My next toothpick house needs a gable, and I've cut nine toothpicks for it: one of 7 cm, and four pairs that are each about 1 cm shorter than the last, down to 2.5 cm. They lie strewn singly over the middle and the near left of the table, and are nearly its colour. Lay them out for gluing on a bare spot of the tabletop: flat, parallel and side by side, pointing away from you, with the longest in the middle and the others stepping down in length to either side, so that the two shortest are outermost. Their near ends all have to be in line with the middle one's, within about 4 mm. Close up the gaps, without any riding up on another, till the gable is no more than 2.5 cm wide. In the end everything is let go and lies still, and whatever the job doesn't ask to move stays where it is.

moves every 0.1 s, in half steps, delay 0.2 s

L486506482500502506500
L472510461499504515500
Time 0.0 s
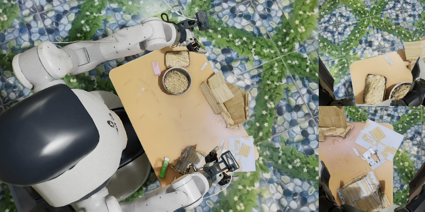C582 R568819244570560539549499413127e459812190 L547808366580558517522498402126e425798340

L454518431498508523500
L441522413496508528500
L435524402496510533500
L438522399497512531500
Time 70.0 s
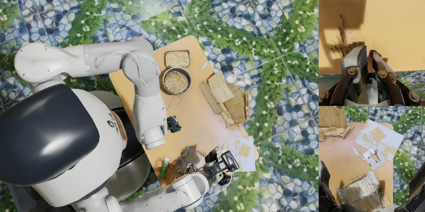C582 R568819244570560539549499413127e459812190 L494858269501600500538500407005e486737322

L502478505500500500540
L502478511500500500540
L498484527500500500540
L498492540498500499535
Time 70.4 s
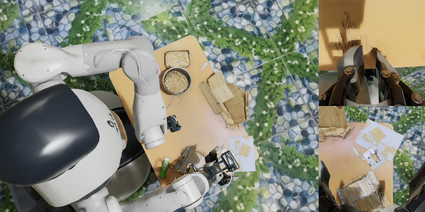C582 R568819244570560539549499413127e459812190 L493856270500600500537500407026e486735323

L498506533500500500523
L497514525502500501511
L499516508
L500514504
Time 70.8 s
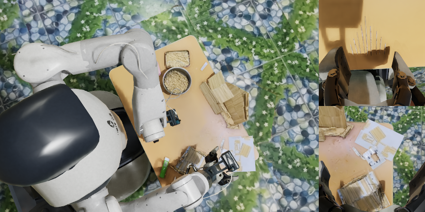C582 R568819244570560539549499413127e459812190 L493855276500600500537500407070e486733327

L500512500
L498510499
L500506500
hold
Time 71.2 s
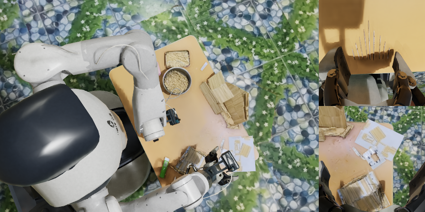C582 R568819244570560539549499413127e459812190 L493858277500600500537500407071e486735327

hold
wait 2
L501500498498500499494
L501500498498500499494
L499500502500500500487
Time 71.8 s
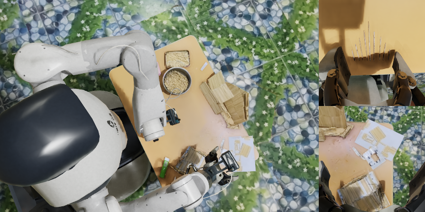C582 R568819244570560539549499413127e459812190 L493858277501600500537500407069e486735327

L499500502500500500487
L499500502500500500487
L500500500500500500487
L500500500500500500487
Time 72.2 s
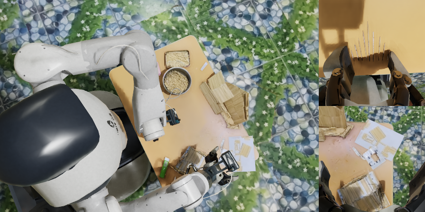C582 R568819244570560539549499413127e459812190 L493858277501600500537499407055e486735327

L499500502500500500487
L499500502500500500487
L499500502500500500487
L500502500500500500487
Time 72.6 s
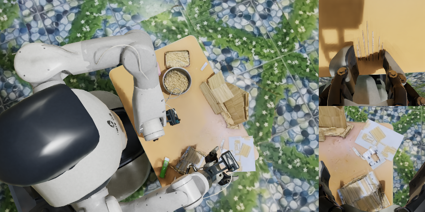C582 R568819244570560539549499413127e459812190 L493858277501600499537499407038e486735327

L500502500500500500487
L500500500502500501489
L500498500500500500494
hold
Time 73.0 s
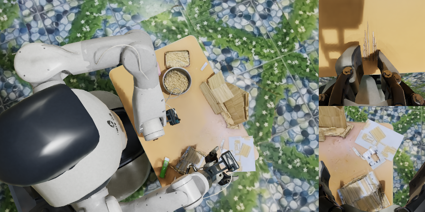C582 R568819244570560539549499413127e459812190 L493858277500600500537500407020e486735327

hold
hold
hold
hold
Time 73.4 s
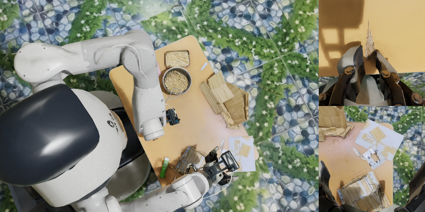C582 R568819244570560539549499413127e459812190 L493858277500600499537499407016e486735327

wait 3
L500500500500500500505
L500500500500500500506
L500498500
L500496500
L500486500
L500476500
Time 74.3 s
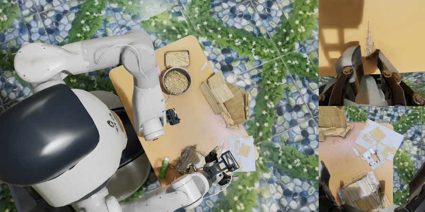C582 R568819244570560539549499413127e459812190 L493858277500600499537499407022e486734327

L506450502
L507430503
L519418505501500498540
L524414509500500500540
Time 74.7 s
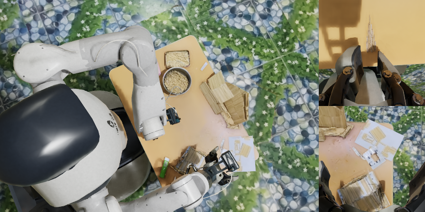C582 R568819244570560539549499413127e459812190 L493851277500600500537500407022e485729329

L524434509500500500540e490430494
L521456506501500498523e492442482
L510482508503502499511
L502496505
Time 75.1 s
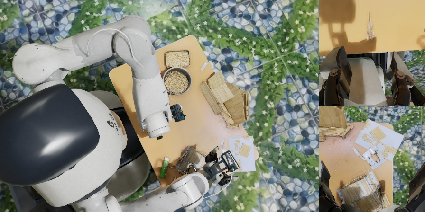C582 R568819244570560539549499413127e459812190 L497836278500600499538499407069e483717331

hold
hold
hold
hold
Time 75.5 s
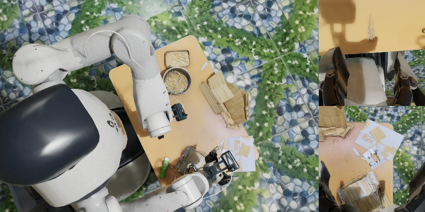C582 R568819244570560539549499413127e459812190 L498835279500600500537500407075e483714329

hold
hold
hold
hold
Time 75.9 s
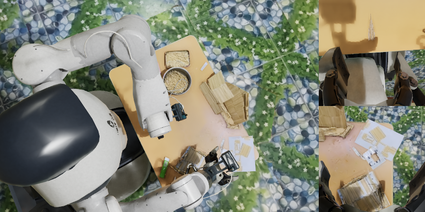C582 R568819244570560539549499413127e459812190 L498835279500600500537500407075e483714329

hold
hold
hold
hold
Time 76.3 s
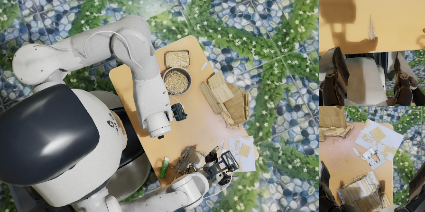C582 R568819244570560539549499413127e459812190 L498835279500600500537500407075e483714329

hold
hold
hold
hold
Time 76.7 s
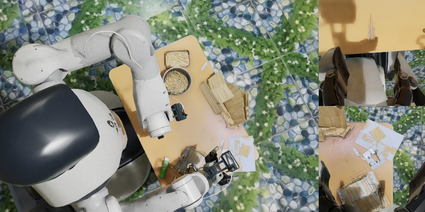C582 R568819244570560539549499413127e459812190 L498835279500600500537500407075e483714329

done
